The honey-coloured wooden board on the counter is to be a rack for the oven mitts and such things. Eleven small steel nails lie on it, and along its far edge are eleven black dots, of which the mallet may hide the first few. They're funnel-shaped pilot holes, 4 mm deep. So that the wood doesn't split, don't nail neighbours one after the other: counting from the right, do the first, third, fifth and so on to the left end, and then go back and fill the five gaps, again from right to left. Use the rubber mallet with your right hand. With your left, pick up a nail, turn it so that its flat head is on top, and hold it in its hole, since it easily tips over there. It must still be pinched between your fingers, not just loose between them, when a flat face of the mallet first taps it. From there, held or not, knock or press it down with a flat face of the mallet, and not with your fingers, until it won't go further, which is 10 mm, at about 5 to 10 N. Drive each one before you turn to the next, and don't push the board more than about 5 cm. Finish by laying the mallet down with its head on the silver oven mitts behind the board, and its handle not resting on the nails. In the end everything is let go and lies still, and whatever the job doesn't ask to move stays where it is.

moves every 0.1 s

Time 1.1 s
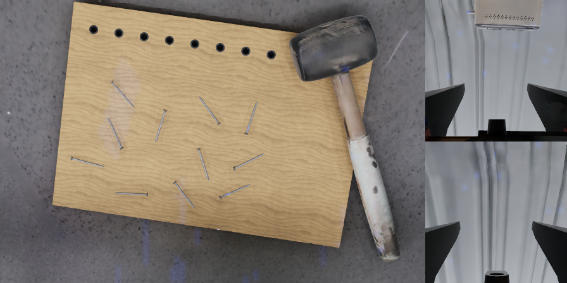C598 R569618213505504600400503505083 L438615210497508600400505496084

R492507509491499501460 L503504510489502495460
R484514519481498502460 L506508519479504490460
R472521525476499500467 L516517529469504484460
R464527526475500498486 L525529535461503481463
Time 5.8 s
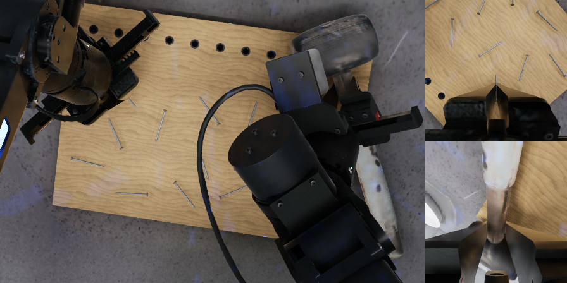C598 R527671246526578557416547473021 L468674242522594473424499436001

hold
hold
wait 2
R499493500 L499497499
R499486500 L499492499
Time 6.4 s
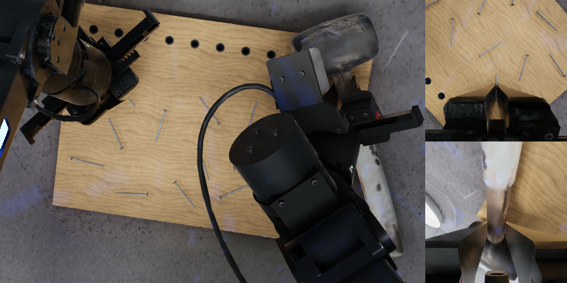C598 R527671246525579556415546473021 L468674242522594473424499436001

R501479499494499502490 L504490500508507496500
R504472499490498503490 L508487502516514492500
R511472497483497508490 L524485509527523487500
R515476492476496512490 L537485512534529484500
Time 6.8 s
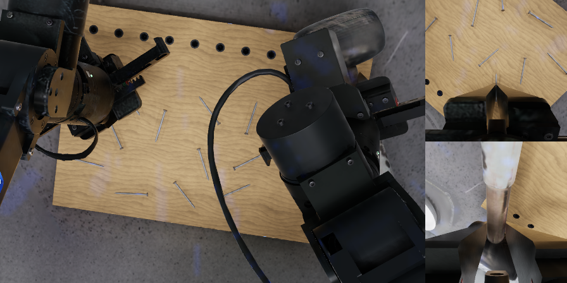C598 R528663247514589543411531465021 L472672240526596488413517453001

R517481488473496516490 L549486513538533483500
R515484486473495519490 L553486516540533484500
R513487485475496522490 L556487517541532485500
R512489485477497525490 L557486517541532486500
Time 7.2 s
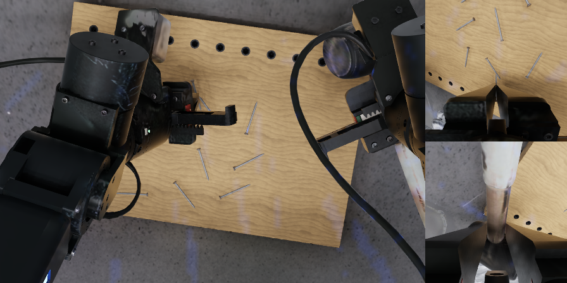C598 R535657246487598514409494460020 L490671242543589515410543505001

R511492484480498528490 L558485516542531487500
R508491484482500530490 L558485515543531487500
R506490486486502532490 L558485515545530488500
R504490486489503534490 L557487513545529488500
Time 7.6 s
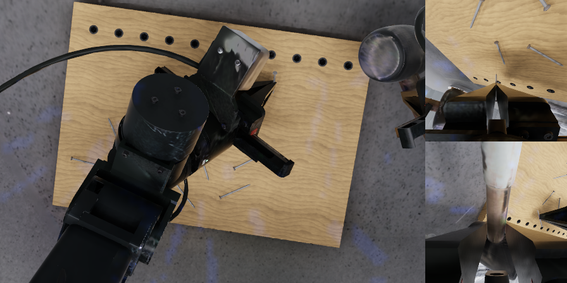C598 R541656244453588498416455468020 L510671246564569535428538558001

R502489487492505535490 L552488511544527489500
R500489489494507536490 L547488510543525490500
R497489491497509536490 L535489508536519491500
R496488492499510534490 L525490506528514493500
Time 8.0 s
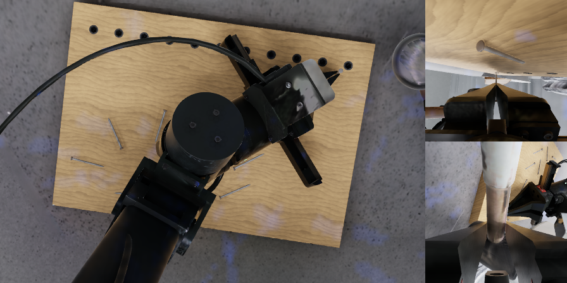C598 R545657242423564502437425480020 L525672249579545541450510586001

R493488495501509528490 L514490504517508495500
R492487498502508523490 L507490502509504497500
R491487499501504516490 L504491501504503498500
R492487499500502510490 L503492500503502498500
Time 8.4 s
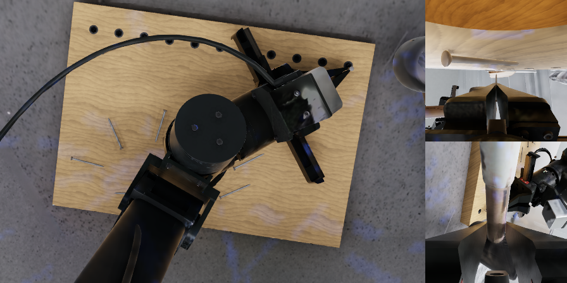C598 R546657241413549510450415483020 L527671250582540542454503589001

R492487499499501507490 L503493500502502498500
R492487498499501507490 L503493500502502498500
R492486498498500507490 L502494500
R492486498498500507490 L501496500
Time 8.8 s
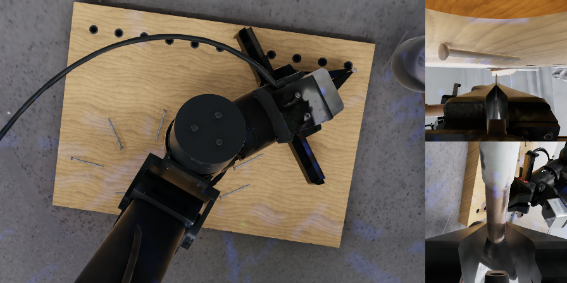C598 R545656241412547510452414483020 L527670250583538541455503589001

R494489498499500506490 L500497501
R497494498 L500498501
R499496499
R499498500
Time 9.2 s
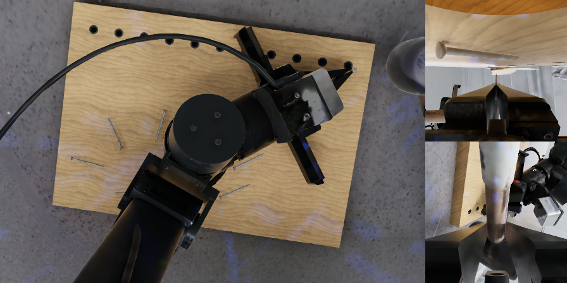C598 R544654241410543509456412484020 L527670250583538541455502589001

hold
hold
hold
R495499501 L501502502500500501500
R490500501500500499490 L501504503500500502500
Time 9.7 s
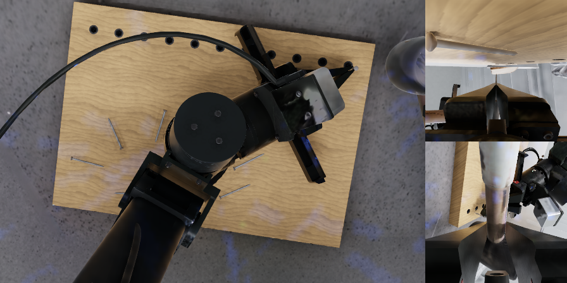C598 R543654241410543510456412484020 L528669251583538541455501590001

R484500503500500498490 L500508501
R482501504500500497490 L499511500
R488502503 L499511499
R490504503 L499509499
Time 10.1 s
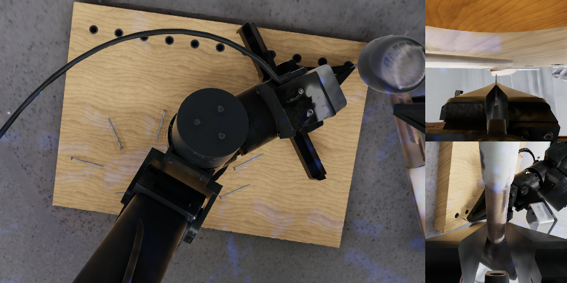C598 R536653241411544509455412483020 L528670251583538540456501590001

R493506503500500497490 L499507500
R492505503501500497490 L499507500
R493505502500500497490 L499507500
R497505503500500497490 L499507499
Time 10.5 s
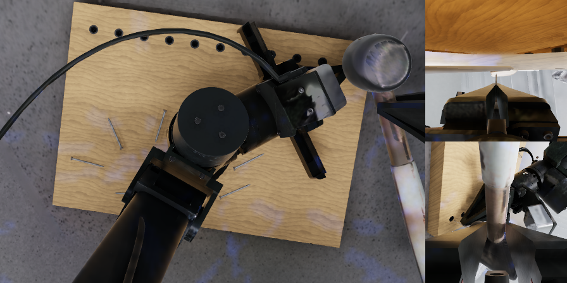C598 R533653242411544508455412483020 L528671251583538540456501590001

R499506503500500496490 L499507499
R498508503501500496490 L499507499
R497508502501500497490 L499507499
R499508502 L499506500
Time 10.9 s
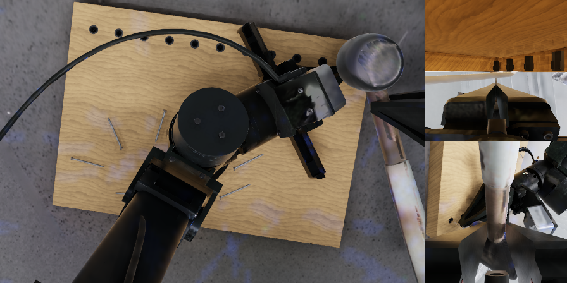C598 R531654242411545508454413483020 L528672251583538540456501590001

R500509502 L499505500
R502508502 L499505499
R502507501 L499505499
R502506501 L499504499
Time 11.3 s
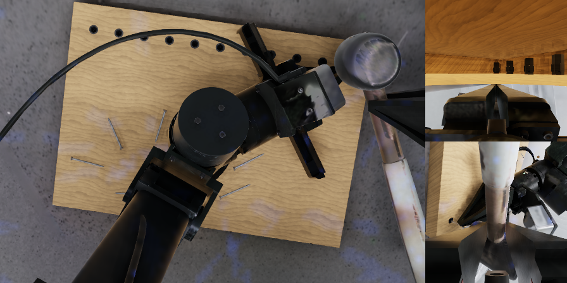C598 R531655242411545508454413482020 L528672251583539540456501590001

R502506501 L499503500
R502506501
R502505500
R501503500
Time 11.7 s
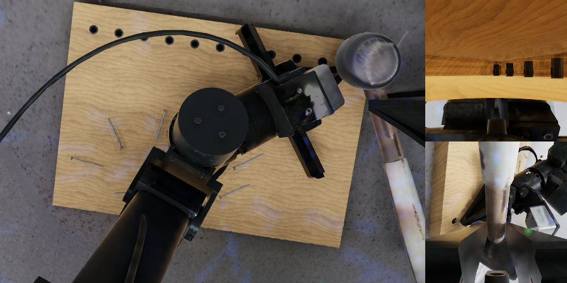C598 R531656242412547508453414483020 L528673251583539541455501589001

hold
hold
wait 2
R501504499
R501508498
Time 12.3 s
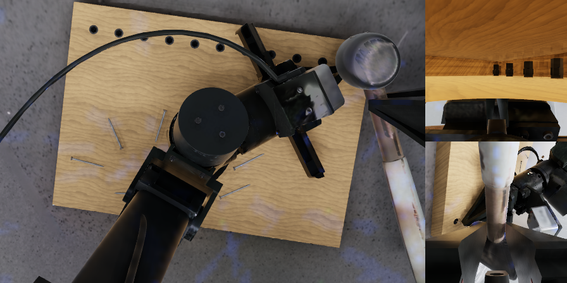C598 R531657242412546508453414483020 L528673251582539541455501589001

R502508498
R502508498
R502508498
R502509498499500497490
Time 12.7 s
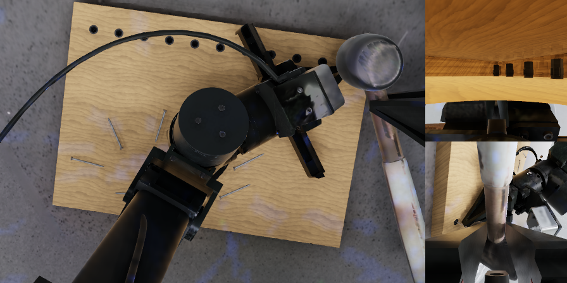C598 R532657242411544509455413482020 L528673251582539541455501589001

R502509498499500497490
R502509499499500496490
R502510499499500496490 L500500500501500500514
R502511499499500496490 L500499500501500500509
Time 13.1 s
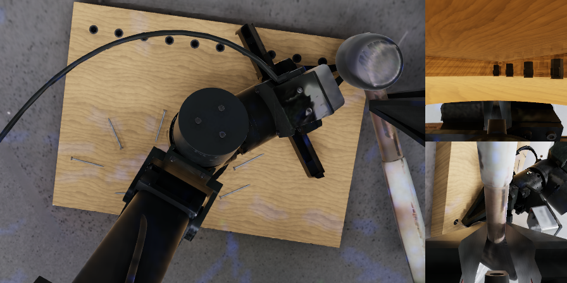C598 R531657242410544509456412481020 L528673251582539541455501589007

R502512499499500496490 L498499499501500500505
R503512498498500495490 L496500498
R503512497497500495490 L490496496
R503513497497500495490 L486492494
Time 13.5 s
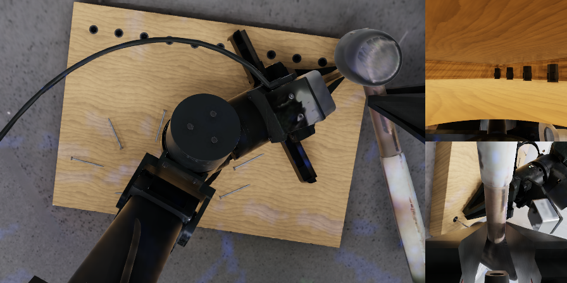C598 R531657243410543510456412480020 L525674249582540541455501589009

R503513496497500495490 L483488493
R503513496497500495490 L482487491
R503513496497500494490 L482488491
R503513496497500494490 L485489492
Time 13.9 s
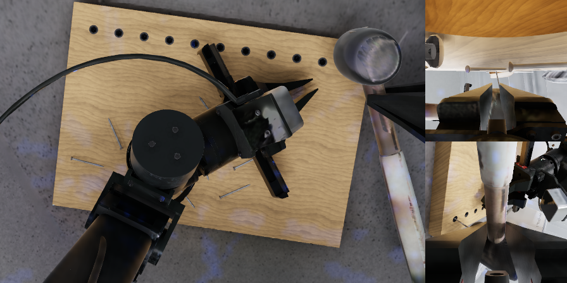C598 R531658243410542510457412479020 L517671246582540542454501589009

R504513496496501494490 L492492495
R504513495496501494490 L498494498
R504512496497500494490 L501495499
R504511496497500494490 L502495500
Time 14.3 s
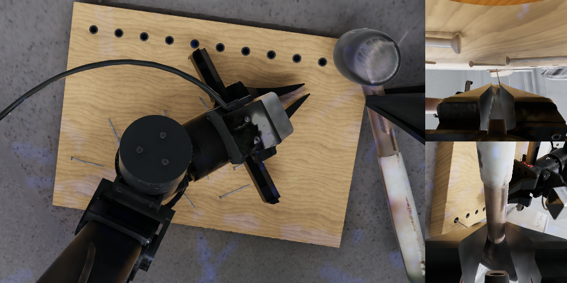C598 R531658243410543509456413479020 L516670245582540542454501589009

R504510497497501495490 L502496500
R504510497497501495490 L501496500
R503507498498501496490 L501497499
R503507498498501496490
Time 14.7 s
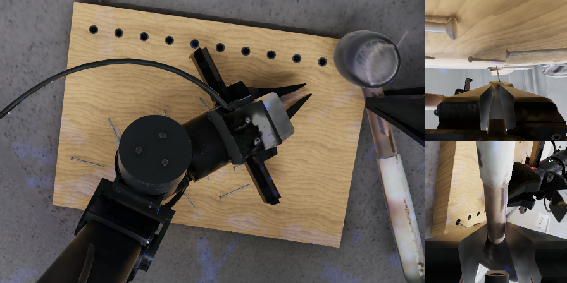C598 R531659243410544509455413480020 L516669245582539541455501589009

R503507499498501496490
R504507499498501496490
R504507499498500496490
R505507499498500496490
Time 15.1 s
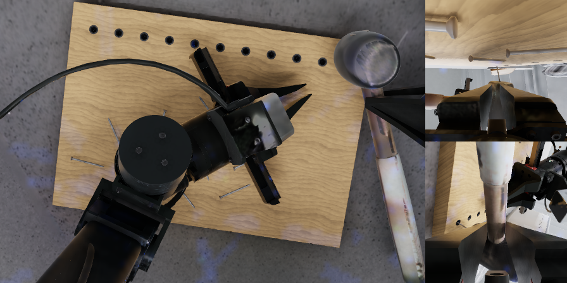C598 R531659243411544509455413480020 L516669245582539541455501589009

R506508499499500496490
R506507498499501496490
R505507496499501497490
R503507497498501497490
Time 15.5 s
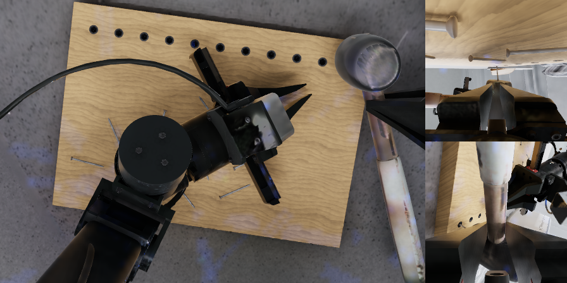C598 R531660242411544509455413481020 L516669245582539541455501589009

R501506499499501497490
R499503502
R499503504
R501503505
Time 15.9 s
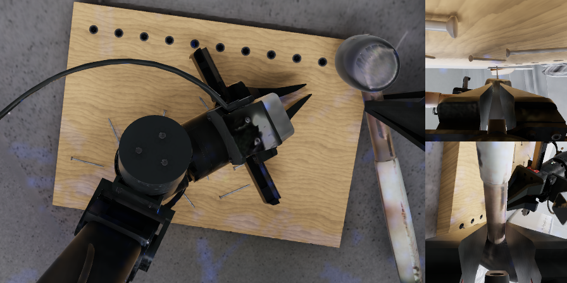C598 R531660242411545509454413482020 L516669245582539541455501589009

R502503505
R503503505
R505504504
R505504502
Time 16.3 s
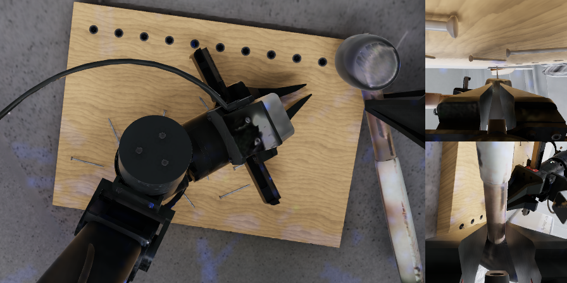C598 R531660242411545508454413483020 L516669245582539541455501589009

R505504501502500498490
R504504501502500497490
R503504502502500497490
R503504502501501497490
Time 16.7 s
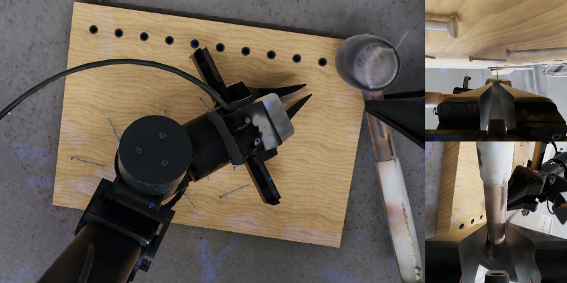C598 R531660242411545508455413482020 L516669245582539541455501589009

R503504502
R503504503
R504503503
R504504502
R503504502
R503504502
R503504502
R503493502 L497498499507503508500
